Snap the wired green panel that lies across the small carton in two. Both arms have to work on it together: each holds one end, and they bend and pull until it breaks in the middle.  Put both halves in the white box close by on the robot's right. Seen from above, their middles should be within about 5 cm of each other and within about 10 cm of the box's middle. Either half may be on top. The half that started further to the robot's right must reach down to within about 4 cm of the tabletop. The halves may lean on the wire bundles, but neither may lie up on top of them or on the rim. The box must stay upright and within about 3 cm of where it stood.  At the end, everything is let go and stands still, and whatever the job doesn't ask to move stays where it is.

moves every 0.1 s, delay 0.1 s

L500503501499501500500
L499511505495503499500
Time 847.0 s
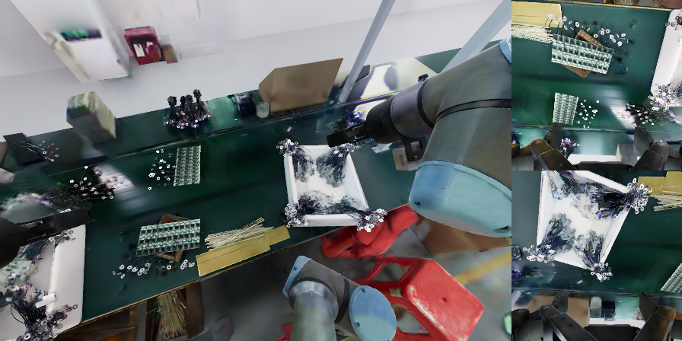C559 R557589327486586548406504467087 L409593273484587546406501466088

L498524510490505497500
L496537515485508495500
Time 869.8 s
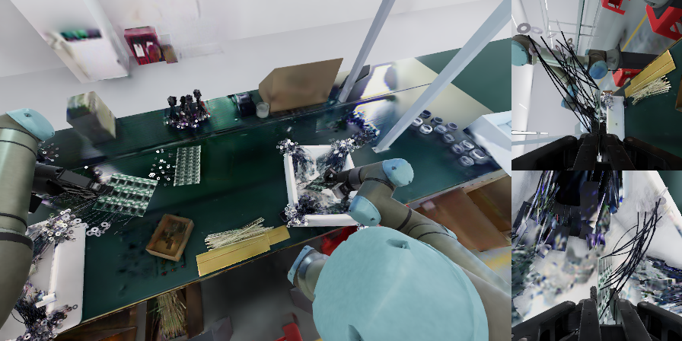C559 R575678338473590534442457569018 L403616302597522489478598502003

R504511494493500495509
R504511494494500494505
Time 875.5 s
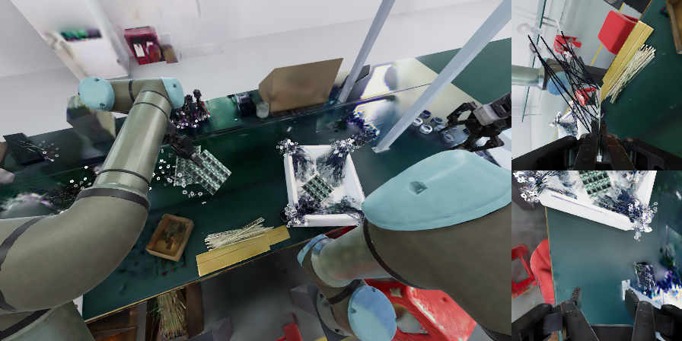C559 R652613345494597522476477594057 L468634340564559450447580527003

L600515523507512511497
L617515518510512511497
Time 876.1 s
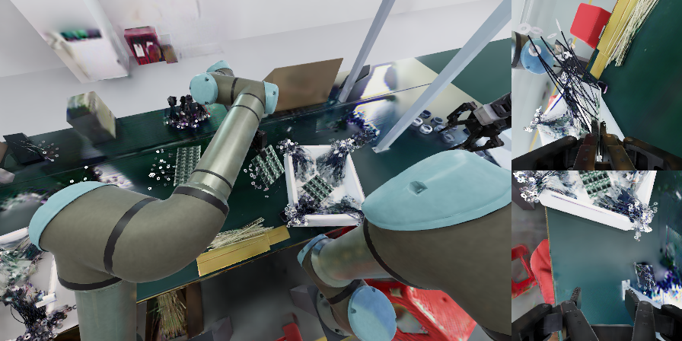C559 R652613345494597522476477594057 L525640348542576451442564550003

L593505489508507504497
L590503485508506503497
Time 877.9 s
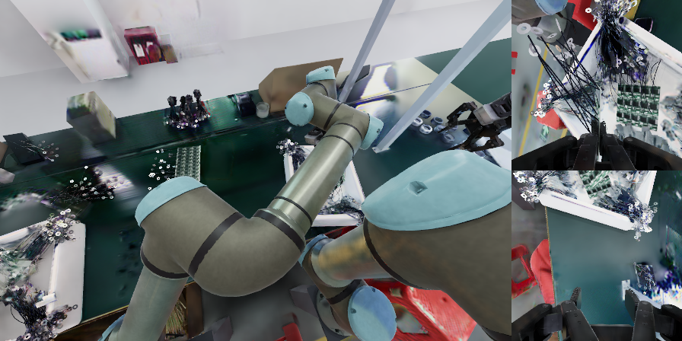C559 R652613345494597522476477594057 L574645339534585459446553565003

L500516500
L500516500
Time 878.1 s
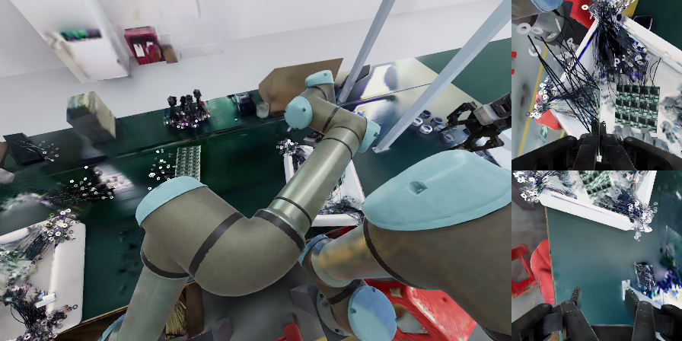C559 R652613345494597522476477594057 L574648339534585459446553565003

L500516500
L500518499
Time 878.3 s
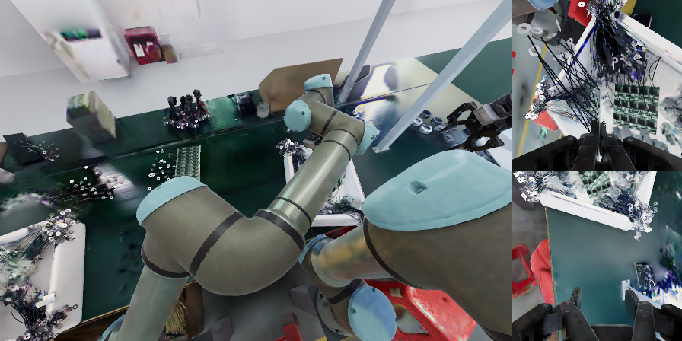C559 R652613345494597522476477594057 L574650339534585459446553565003

L500518499
L500516500
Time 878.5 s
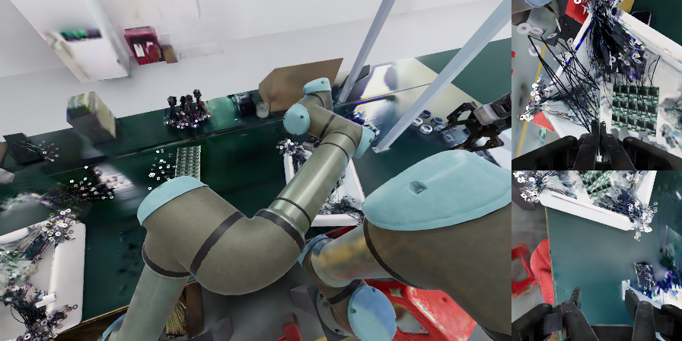C559 R652613345494597522476477594057 L574653339534585459446553565003

L500516500
L499516500
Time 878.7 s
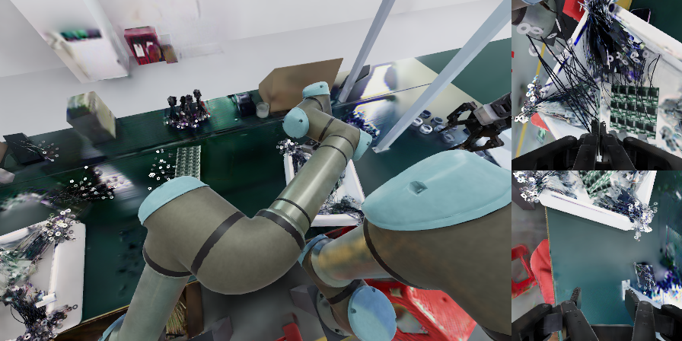C559 R652613345494597522476477594057 L574656339534585459446553565003

L499518500
L500518500
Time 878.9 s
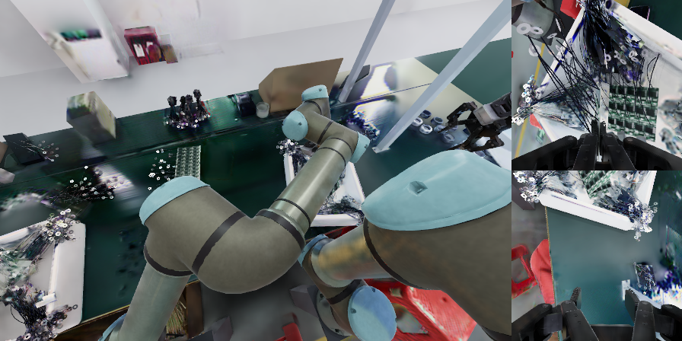C559 R652613345494597522476477594057 L574659339534585459446553565003

L500517500
L499515500
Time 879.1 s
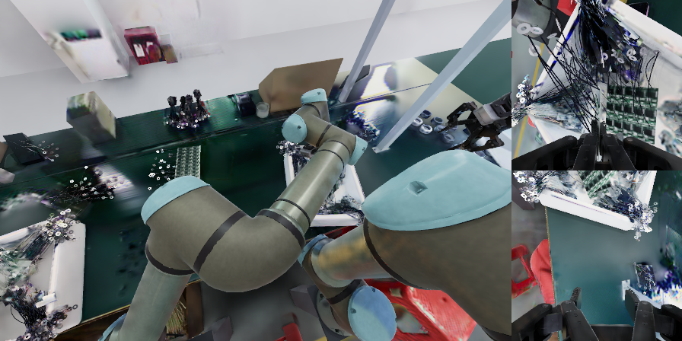C559 R652613345494597522476477594057 L574662339534585459446553565003

L500513500
L500512500
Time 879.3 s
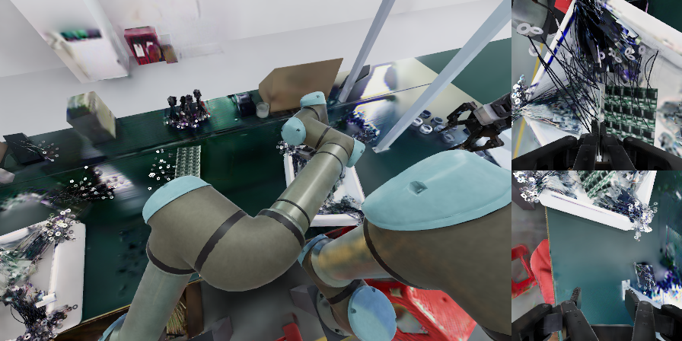C559 R652613345494597522476477594057 L574664339534585459446553565003

L500511500
L499510500501500501514
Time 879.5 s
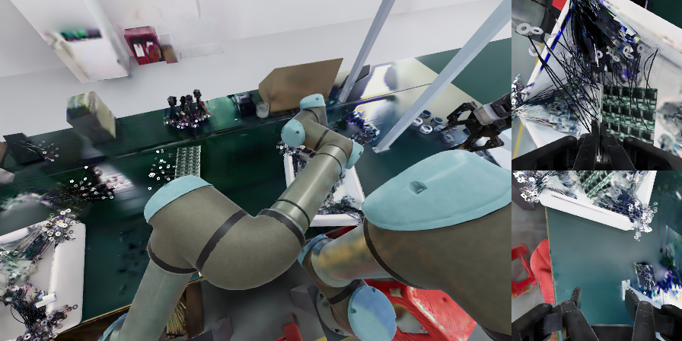C559 R652613345494597522476477594057 L574666339534585459446553565003

L499510501503500502509
L496511504504500504512
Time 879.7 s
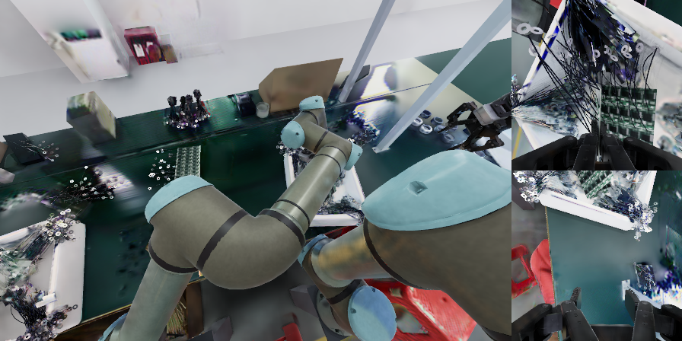C559 R652613345494597522476477594057 L574668339533586460445551566015

L494510507504500504500
L492509509504499503506
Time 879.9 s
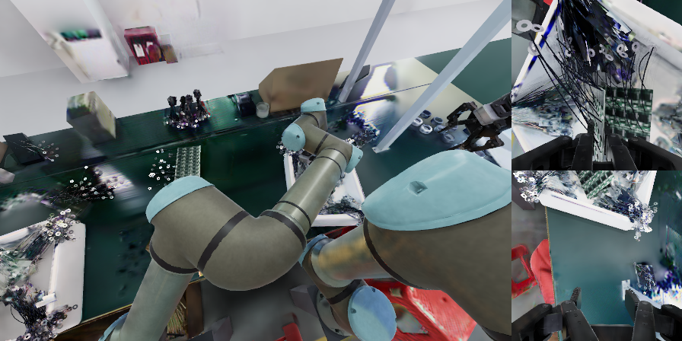C559 R652613345494597522476477594057 L573670340530588463444548567015

L493511509504499503500
L492513509505500504507
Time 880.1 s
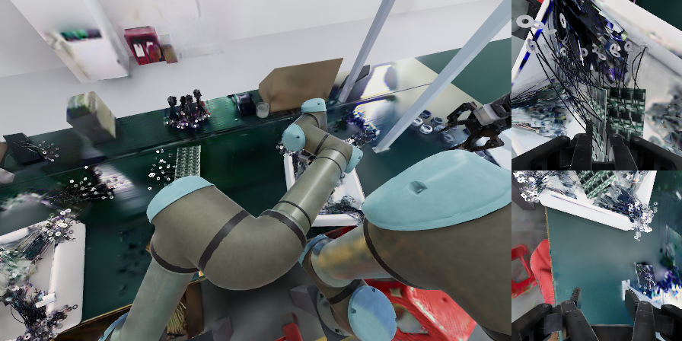C559 R652613345494597522476477594057 L572672342529589465443545568018

L493512509506500505500
L494514507507500505508
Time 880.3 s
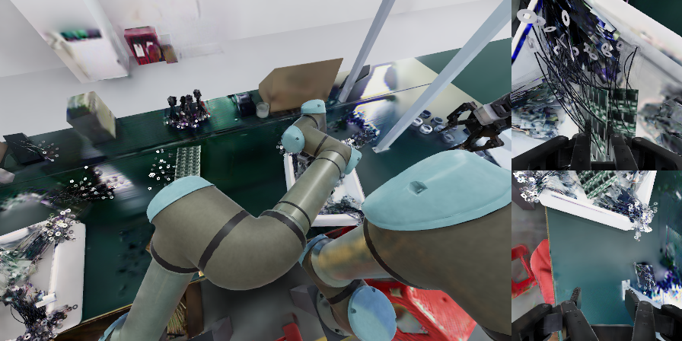C559 R652613345494597522476477594057 L570674344526591468442541570023

L495515506507500505500
L495513506507500505508
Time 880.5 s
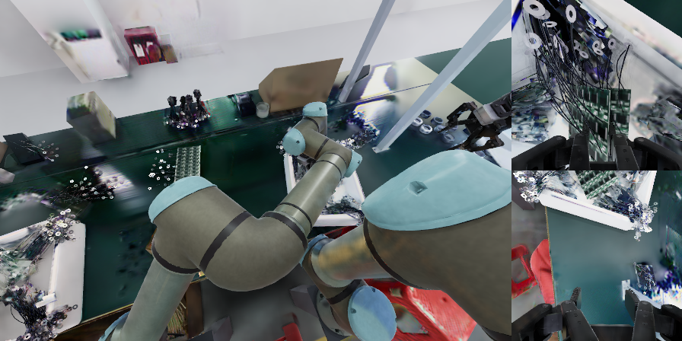C559 R652613345494597522476477594057 L569677345523593472440536572026

L496512505506500505505
L496513504506500505509
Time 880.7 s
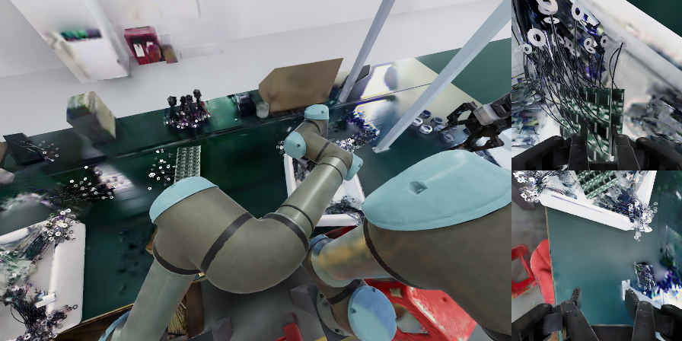C559 R652613345494597522476477594057 L568680346520595476439531573031

L496513504507500505500
L497509503505500503518
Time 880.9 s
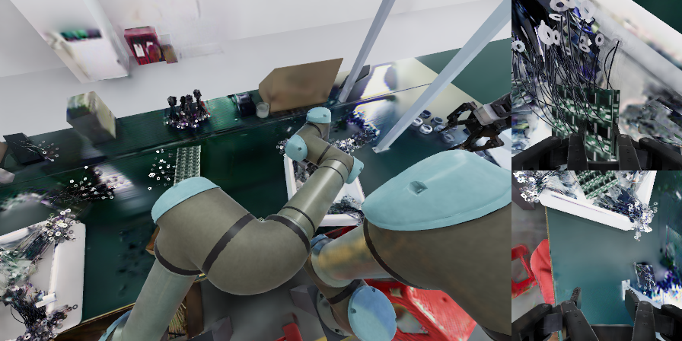C559 R652613345494597522476477594057 L568683346517596479438526574035

L499503501502500501514
L500496501500500500521
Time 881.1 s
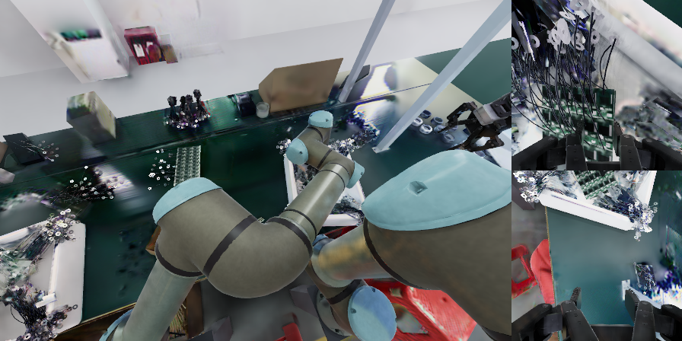C559 R652613345494597522476477594057 L567684347515597481438524575048

L500494501500500500509
L499489501500500500507
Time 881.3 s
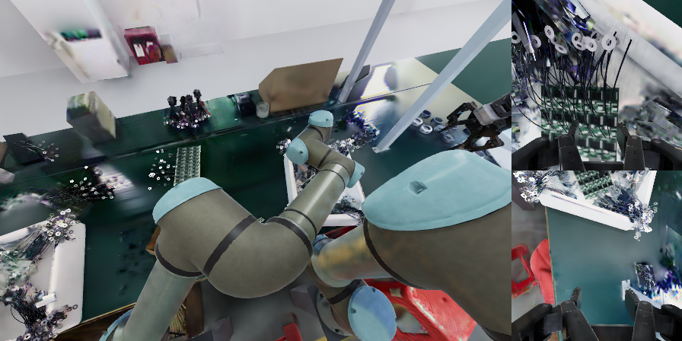C559 R652613345494597522476477594057 L567683347515597481438524575057

L500485500
L500481500
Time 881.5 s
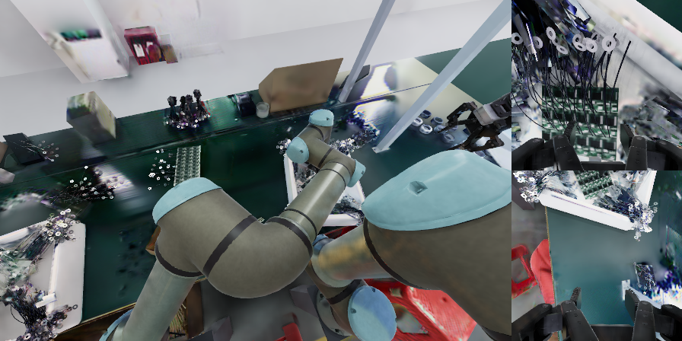C559 R652613345494597522476477594057 L567681347515597481438524575057

L500481501
L500481501
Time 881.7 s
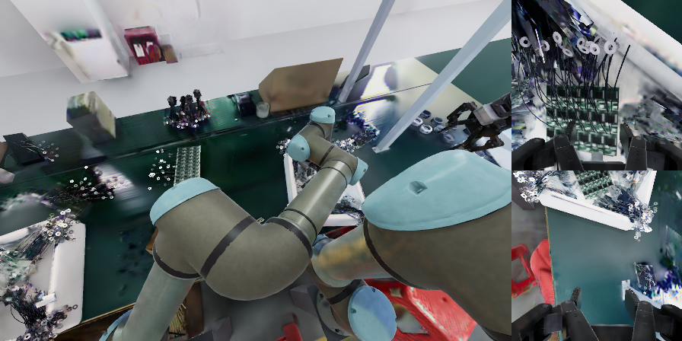C559 R652613345494597522476477594057 L567678346515597481438524575057

L500481501
L500481500
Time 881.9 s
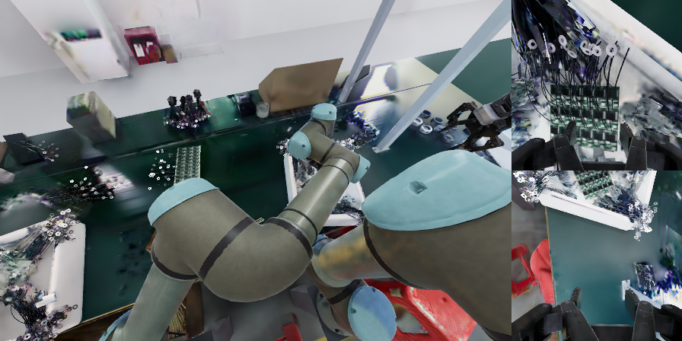C559 R652613345494597522476477594057 L568675347515597481438524575057

L500480500
L500480500
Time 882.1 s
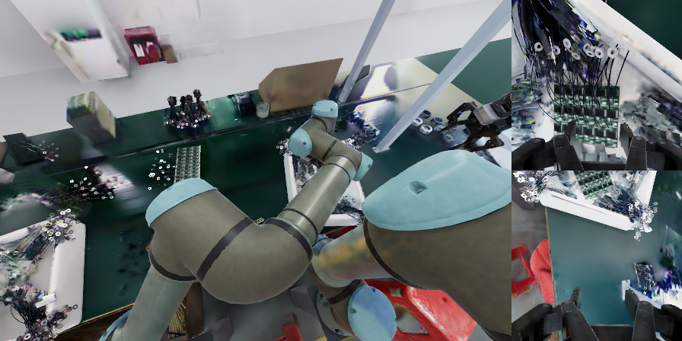C559 R652613345494597522476477594057 L567672347515597481438524575057

L500481501
L500481501
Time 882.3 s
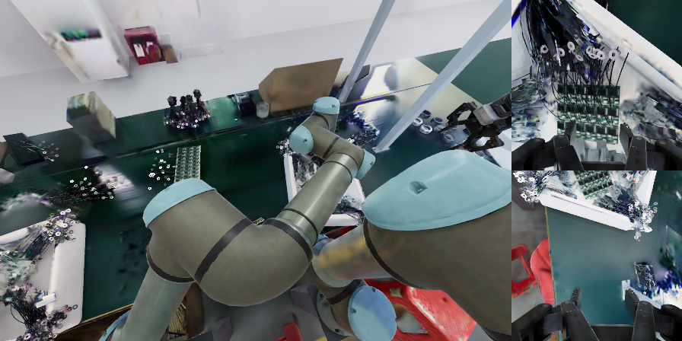C559 R652613345494597522476477594057 L568669347515597481438524575057

L500481501
L499486500
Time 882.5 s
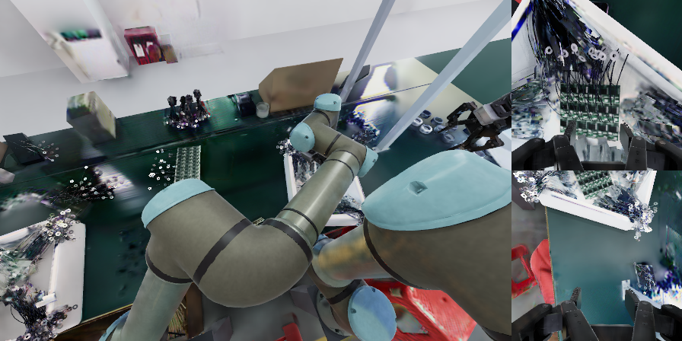C559 R652613345494597522476477594057 L568666347515597481438524575057

L499493500
L499497500
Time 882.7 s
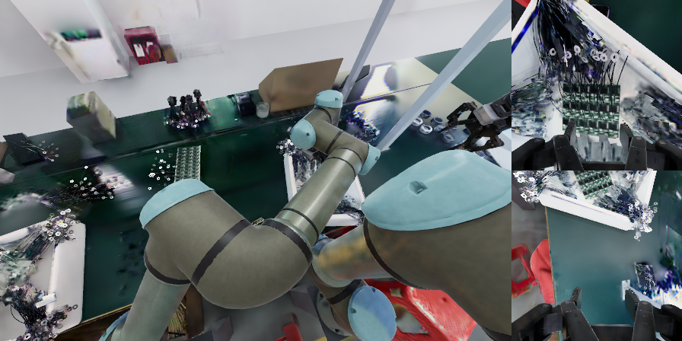C559 R652613345494597522476477594057 L568665347515597481438524575057

hold
hold
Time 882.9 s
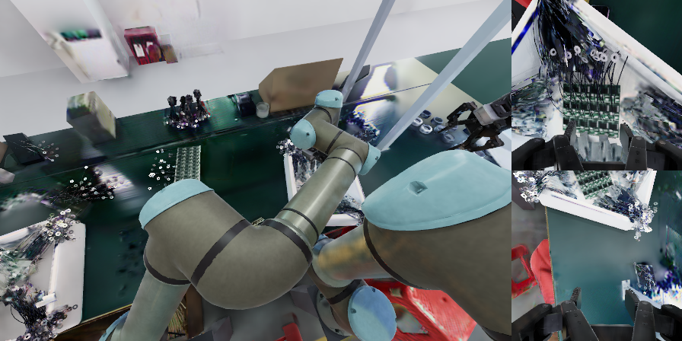C559 R652613345494597522476477594057 L568665347515597481438524575057

hold
hold
hold
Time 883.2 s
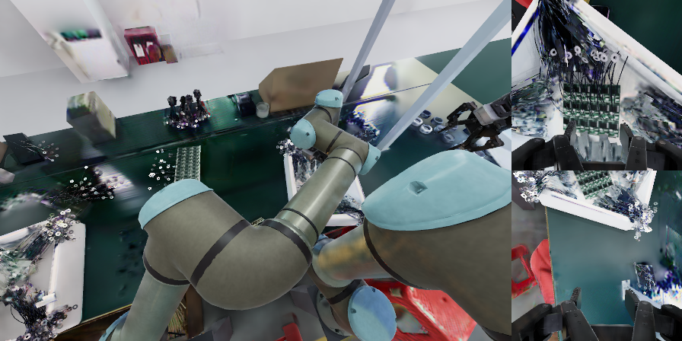C559 R652613345494597522476477594057 L567664347515597481438524575057

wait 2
L493482504
L474443509
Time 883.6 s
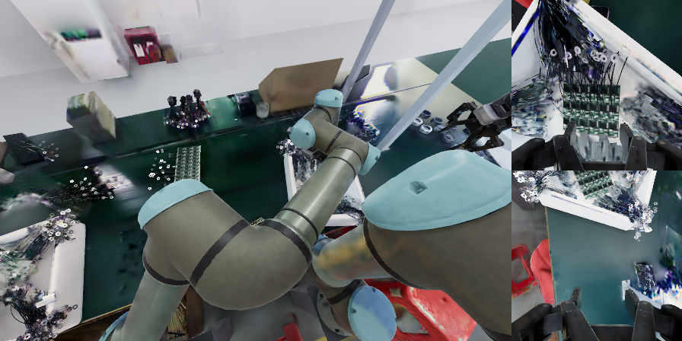C559 R652613345494597522476477594057 L567664347515597481438524575057

L455407511
L455411508
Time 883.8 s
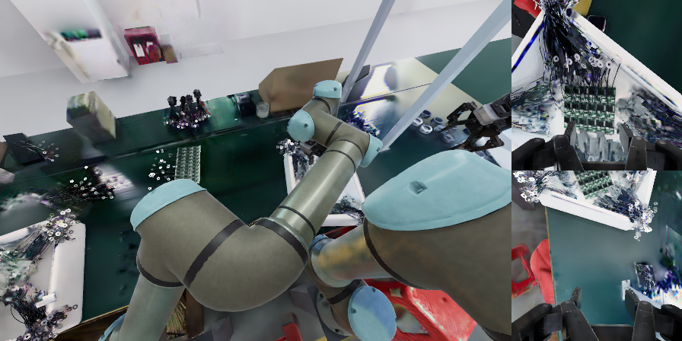C559 R652613345494597522476477594057 L560648349515597481438525575057

L474451503
L493486501
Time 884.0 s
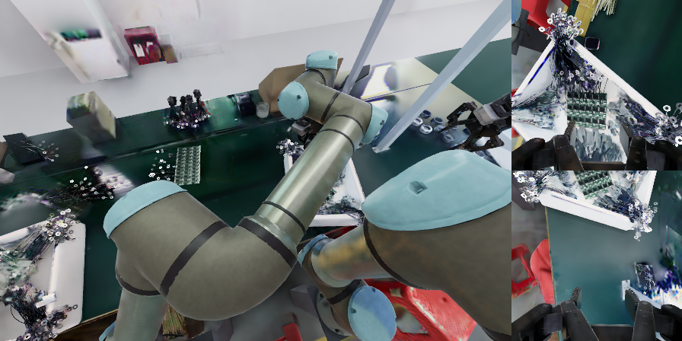C559 R652613345494597522476477594057 L553636350516597481438525575057

hold
hold
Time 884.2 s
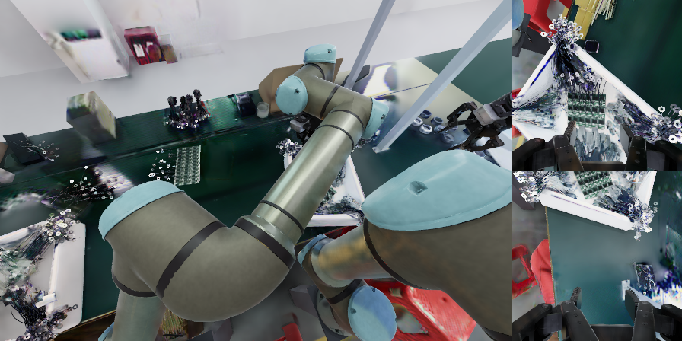C559 R652613345494597522476477594057 L553635350516597481438524575057

hold
hold
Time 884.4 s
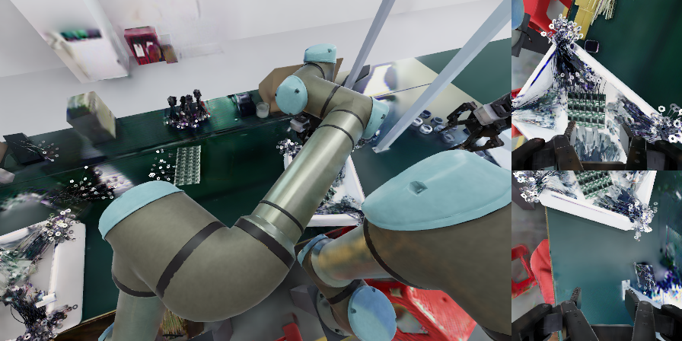C559 R652613345494597522476477594057 L553635350516597481438524575057

hold
hold
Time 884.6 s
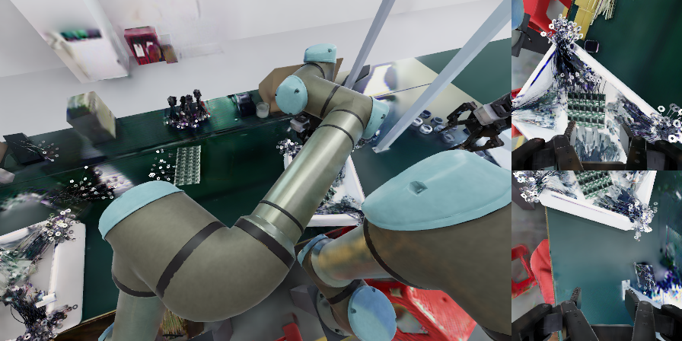C559 R652613345494597522476477594057 L553635350516597481438524575057

hold
hold
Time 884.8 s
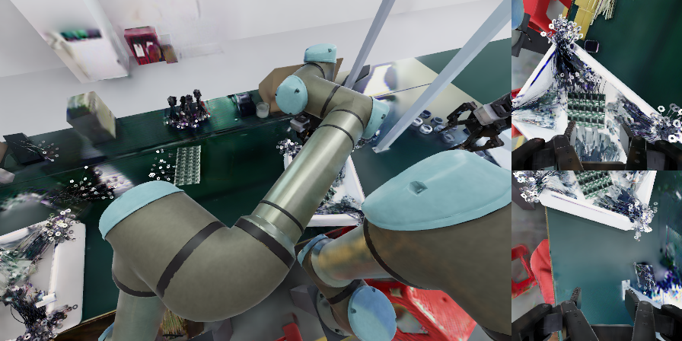C559 R652613345494597522476477594057 L553635350516597481438524575057

hold
hold
